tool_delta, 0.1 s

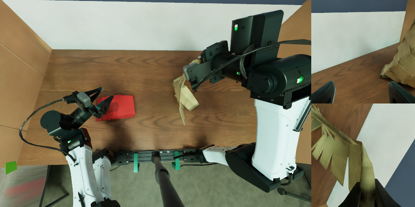R 170 346 277, -15 71 69, -43 -68 60, 12. L -191 475 199, 64 3 77, 77 -1 -64, 55. Camera 785, 3 95 32, 100 -4 0

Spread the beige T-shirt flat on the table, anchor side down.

R500500499500500500488 L500500500500500500501
